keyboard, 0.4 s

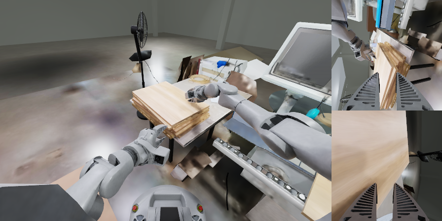R 170 480 829, -24 57 79, -16 -82 55, 44. L -6 444 441, 41 38 83, -16 92 -35, 45. Base. Camera 665, 1 59 81, 100 -1 0

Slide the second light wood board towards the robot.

R> f7 w5 z2 L> d7 s2
